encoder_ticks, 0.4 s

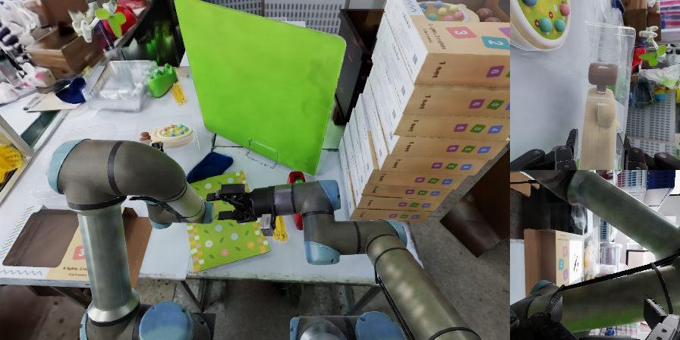R joints 94 -112 142 -136 -14 16, 267 161 341, -1 98 -22, 0 22 98, 88. L joints 89 -56 128 -232 -76 85, 636 444 154, 91 24 -34, 33 8 94, 43. Camera -131 14 997, 62 5 -78, 5 -100 -2
3117,778,3662,505,1890,2231,88,3066,1414,3505,-586,1187,3020,43

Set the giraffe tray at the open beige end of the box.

3117,778,3662,505,1890,2231,88,3067,1372,3518,-558,1185,3020,6
